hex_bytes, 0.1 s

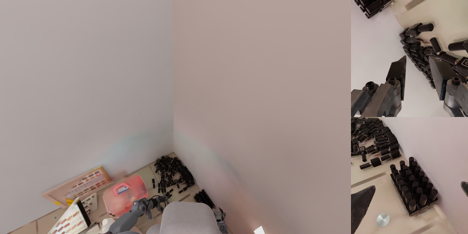R 260 1312 337, -8 58 81, 99 -1 11, 101. L -42 1425 461, 72 50 48, -65 72 23, 28. Camera 1539, 0 73 68, 100 0 0

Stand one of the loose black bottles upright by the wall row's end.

8008008008008008000007FE8118757D087C96BBA8
